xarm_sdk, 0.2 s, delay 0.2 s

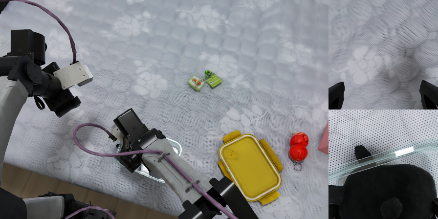R 232 116 36, 10 31 -95, 92 -38 -3, 73. L 304 320 178, 31 -1 -95, -62 -76 -20, 78. Camera 81 -24 806, 37 11 -92, 28 -96 0
right.set_servo_cartesian([231.7, 116.3, 36.5, -178.4, -18.9, 67.0])
right.set_gripper_position(697)
left.set_servo_cartesian([303.7, 320.3, 178.2, -168.4, -13.9, -41.9])
left.set_gripper_position(742)

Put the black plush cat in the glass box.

right.set_servo_cartesian([234.6, 115.1, 34.0, -179.9, -18.7, 67.0])
right.set_gripper_position(655)
left.set_servo_cartesian([303.7, 320.3, 178.0, -168.5, -13.8, -41.9])
left.set_gripper_position(749)
